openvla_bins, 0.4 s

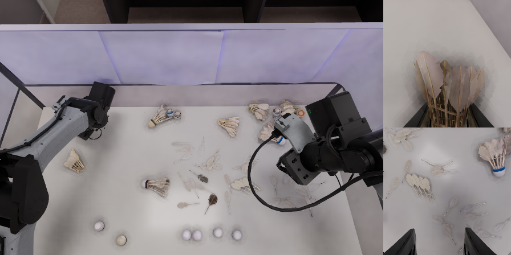R 224 78 573, -20 20 96, 79 -54 27, 42. L -376 -11 828, -61 7 79, 43 -80 41, 31. Camera 763, 0 -43 -90

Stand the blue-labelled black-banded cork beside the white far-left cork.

128 128 128 128 128 128 109 139 124 128 128 128 128 70
